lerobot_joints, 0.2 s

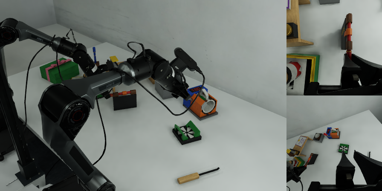R joints -3 72 -65 11 42 8, 360 -287 261, 70 10 -70, -14 -95 -28, 29. L joints -33 99 -65 2 35 -4, 343 82 84, 34 -20 -92, -51 -86 0, 14. Camera -274 -748 738, 60 59 -54, 70 -71 -1
{"right_j1.pos": -3.5, "right_j2.pos": 72.2, "right_j3.pos": -64.5, "right_j4.pos": 11.4, "right_j5.pos": 41.6, "right_j6.pos": 7.7, "right_grip.pos": 29, "left_j1.pos": -32.7, "left_j2.pos": 99.2, "left_j3.pos": -64.7, "left_j4.pos": 1.9, "left_j5.pos": 35.1, "left_j6.pos": -3.6, "left_grip.pos": 14}

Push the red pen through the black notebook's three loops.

{"right_j1.pos": 1.9, "right_j2.pos": 86.7, "right_j3.pos": -75.6, "right_j4.pos": 20.0, "right_j5.pos": 45.1, "right_j6.pos": 10.8, "right_grip.pos": 21, "left_j1.pos": -32.9, "left_j2.pos": 99.6, "left_j3.pos": -65.0, "left_j4.pos": 2.3, "left_j5.pos": 34.7, "left_j6.pos": -3.8, "left_grip.pos": 0}
